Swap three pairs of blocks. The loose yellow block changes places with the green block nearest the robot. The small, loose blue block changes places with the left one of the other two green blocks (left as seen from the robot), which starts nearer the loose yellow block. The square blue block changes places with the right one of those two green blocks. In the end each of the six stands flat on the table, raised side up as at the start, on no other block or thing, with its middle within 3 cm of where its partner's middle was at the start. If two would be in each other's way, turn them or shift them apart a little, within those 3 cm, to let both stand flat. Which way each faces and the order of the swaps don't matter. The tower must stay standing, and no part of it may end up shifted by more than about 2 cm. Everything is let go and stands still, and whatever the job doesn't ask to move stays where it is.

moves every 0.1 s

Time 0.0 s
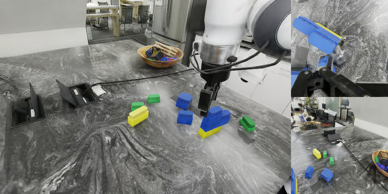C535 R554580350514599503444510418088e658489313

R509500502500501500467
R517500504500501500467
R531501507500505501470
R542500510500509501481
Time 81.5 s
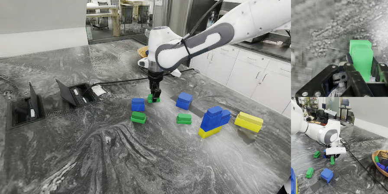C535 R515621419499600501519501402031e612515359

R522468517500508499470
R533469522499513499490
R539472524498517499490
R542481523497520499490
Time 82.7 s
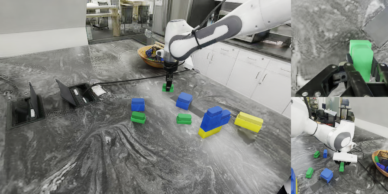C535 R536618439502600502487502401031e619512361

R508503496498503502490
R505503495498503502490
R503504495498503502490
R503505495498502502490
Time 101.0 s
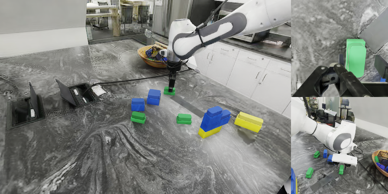C535 R539617437500600500483500401056e622510360

R496516504
R496515505
R496514505
R496511505
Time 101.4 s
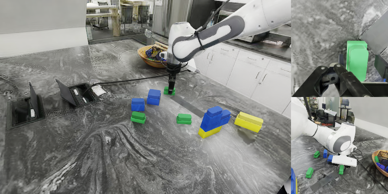C535 R540620437500600499483499401056e621511361

R496508504
R496506504
R496505504
R496505504
R496505504
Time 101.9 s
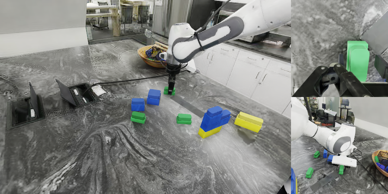C535 R539621437500600500483499401056e621511361

R497504504
R498503504
R498502504
R499500503
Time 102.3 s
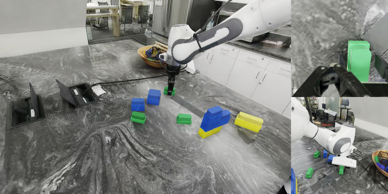C535 R539622437500600500483500401056e621512362

R499499503
R499498503
R500499502
hold
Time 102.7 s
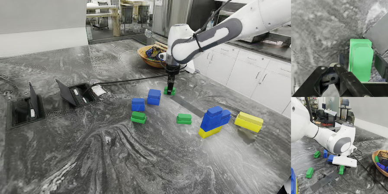C535 R538622438499600500483500401056e620512362

hold
hold
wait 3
R500500499500501499460
R500501499500500499460
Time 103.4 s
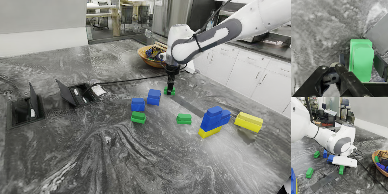C535 R538622438500600501483501401048e620512362

R500500499499500500460
R501499499499500500460
R503490497499500500467
R504482495499500500469
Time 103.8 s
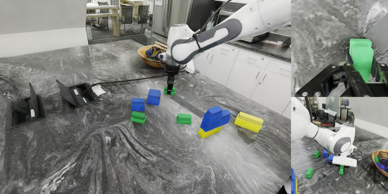C535 R538622439500600501483501401031e620512361

R510474485499500500469
R517469474499500500469
R524470462
R530474453
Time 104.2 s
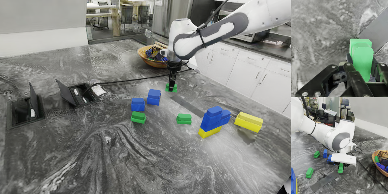C535 R541615436501600501483501401031e623508358

R533483445
R534491442
R526496454
R522503459
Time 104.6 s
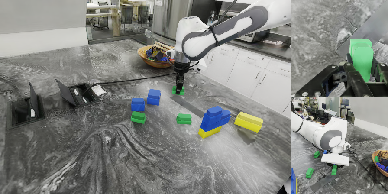C535 R548612424503600500484501401031e628501350

R519507464500501503490
R517509467500501503490
R514511470500501503490
R512510475500501504490
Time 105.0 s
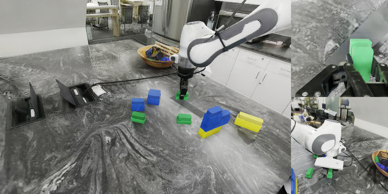C535 R551616417503600500484501401031e631498346

R510508478500501504490
R508505483500501504490
R506504486500501503490
R504503487500501503490
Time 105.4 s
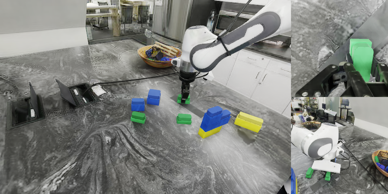C535 R553619415503600500484501401031e632498345

R503505488500501503490
R503506489500501503490
R503507490500501503490
R502504491500501503490
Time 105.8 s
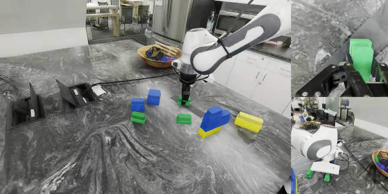C535 R554621414503600500484501401031e632498345

R502502492500501503490
R501501493500501503490
R501500493500500503490
R501500493500500503490
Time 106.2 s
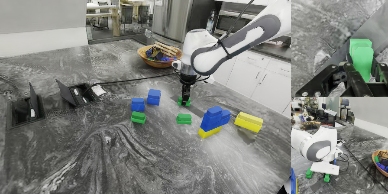C535 R554622413502600501483501401031e632498345

R501500493
R501499493
R502498494
R503498496
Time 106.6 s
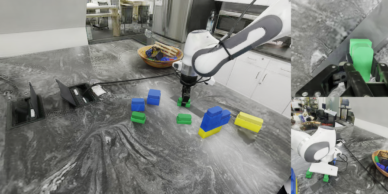C535 R553622412501600500483501402031e632497344

R502498499
R502498501
R501498502
hold
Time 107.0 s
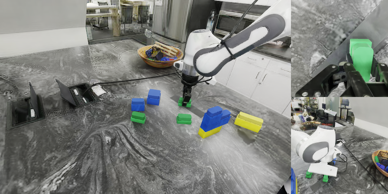C535 R554621411500600501483501401031e633497344

hold
hold
hold
hold
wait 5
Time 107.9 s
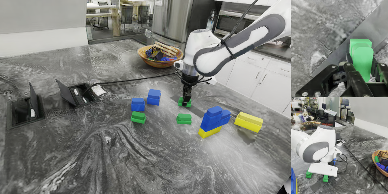C535 R554621411500600501483500401031e633497344

R499499501500500500540
R499498501500500500540
R499490501500500500540
R499483501500500500540
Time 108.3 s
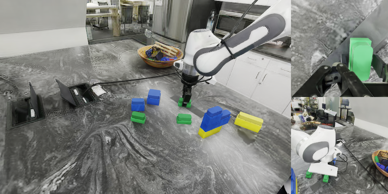C535 R554621412499600501483501401054e633496343

R500470500499500500539
R501459499499500499530
R502450498499500499521
R503445498499500499511
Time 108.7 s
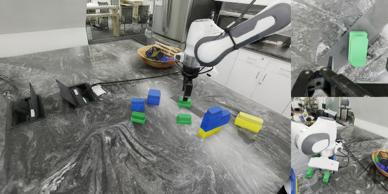C535 R553610412499600501483501401088e636495340

R504448497
R504454497
R504465498
R503474498
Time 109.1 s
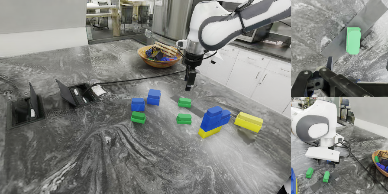C535 R553597412498600501483501401088e639493336

R503485499
R503493499
R503497499
R503499499
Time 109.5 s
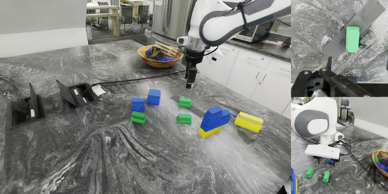C535 R553594412499600501484501401088e640492335

R503499499
R503499499
R502498500
hold
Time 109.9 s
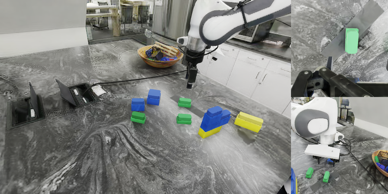C535 R554594412500600500483500401088e640492335

hold
hold
hold
hold
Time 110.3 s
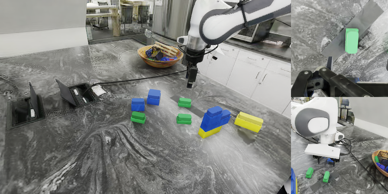C535 R554594412500600500483500401088e640492335

hold
hold
hold
hold
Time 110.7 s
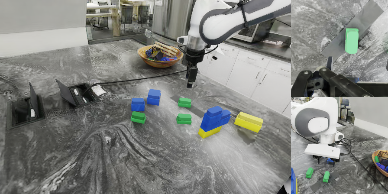C535 R554594412500600500483500401088e640492335

hold
hold
hold
hold
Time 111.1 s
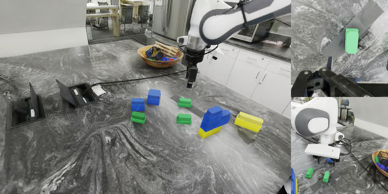C535 R554594412500600500483500401088e640492335

hold
hold
hold
hold
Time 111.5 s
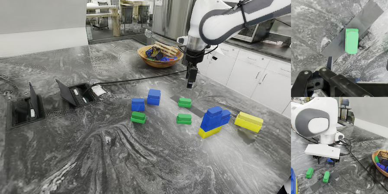C535 R554594412500600500483500401088e640492335

done
